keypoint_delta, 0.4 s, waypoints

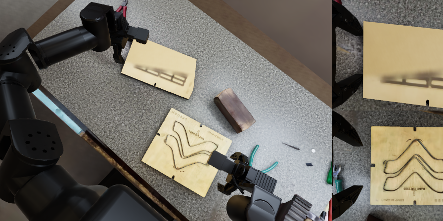R 229 895 -39, -8 100 4, 49 0 87, 103. L -177 937 479, 6 100 -2, -30 0 -95, 103. Camera 930, 0 98 22, 100 0 0

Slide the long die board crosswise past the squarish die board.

R500500500 L565499517495500504534499478
